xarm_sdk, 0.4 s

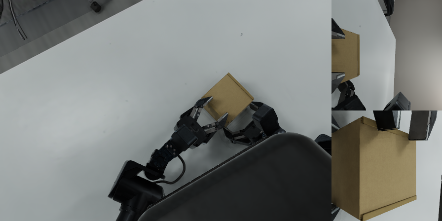R 182 -221 8, 73 18 -66, 24 -97 0, 99. L 223 -161 97, 23 -96 -16, -97 -23 -1, 51. Camera 174 20 872, 14 -8 -99, -48 -88 0
right.set_servo_cartesian([182.3, -221.2, 7.8, 179.8, -48.6, 14.0])
right.set_gripper_position(791)
left.set_servo_cartesian([222.6, -160.5, 96.9, -176.6, -80.8, -80.2])
left.set_gripper_position(409)

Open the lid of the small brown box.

right.set_servo_cartesian([166.2, -224.8, 10.8, 179.7, -42.9, 13.9])
right.set_gripper_position(752)
left.set_servo_cartesian([221.7, -159.5, 93.8, -177.6, -80.2, -79.3])
left.set_gripper_position(396)
